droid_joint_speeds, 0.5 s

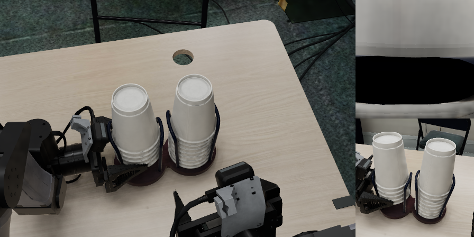R joints 91 82 65 -44 72 59, 156 -13 255, 95 16 -28, 17 -99 1, 94. L joints -11 131 47 77 77 6, 349 74 67, 3 -100 -1, -100 -3 3, 88. Camera -94 82 819, 55 -11 -83, -19 -98 0

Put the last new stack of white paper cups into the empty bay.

[0.00, 0.00, 0.00, 0.00, 0.00, 0.00, 0.00, 0.00, 0.23, 0.07, 0.30, 0.00, -0.08, 0.09]
